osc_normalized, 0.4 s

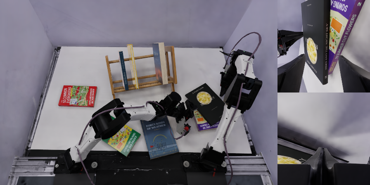R 373 -465 40, -11 3 -99, -32 -95 0, 0. L 248 -270 69, -7 -90 -43, -26 43 -86, 58. Camera -157 14 953, 51 -1 -86, -1 -100 0

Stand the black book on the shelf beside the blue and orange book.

[-0.050, 0.065, -0.006, -0.001, 0.023, 0.001, 1.00, 0.026, -0.045, -0.103, 0.001, -0.003, -0.004, -0.28]
